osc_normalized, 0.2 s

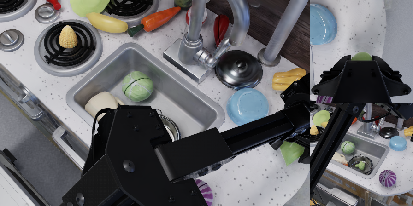R 411 -157 54, -1 0 -100, 21 -98 0, 36. Camera 138 -114 550, 33 31 -89, 68 -73 0

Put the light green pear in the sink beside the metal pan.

[-0.078, 0.135, 0.000, -0.097, -0.041, -0.067, -0.13]
